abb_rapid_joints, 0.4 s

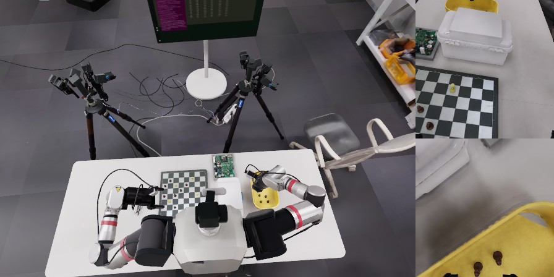R joints -38 -79 55 -101 107 -44 71, 305 -321 132, 12 18 -98, 80 -60 -1, 30. L joints 4 51 17 -108 -69 -87 -11, 215 249 293, 1 -85 -53, -98 -10 15, 86. Camera -90 7 1497, 48 -2 -88, -6 -100 -1
T_ROB_R: MoveAbsJ [-38.4,-79.1,55.5,-101.3,106.5,-43.5,70.7], vmax, fine, tool0;
T_ROB_R: g_MoveTo 29.9;
T_ROB_L: MoveAbsJ [3.8,50.7,16.9,-108.2,-68.6,-87.5,-10.8], vmax, fine, tool0;
T_ROB_L: g_MoveTo 86.2;

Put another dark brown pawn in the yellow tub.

T_ROB_R: MoveAbsJ [-39.9,-75.6,49.3,-119.5,118.8,-51.5,90.4], vmax, fine, tool0;
T_ROB_R: g_MoveTo 30.3;
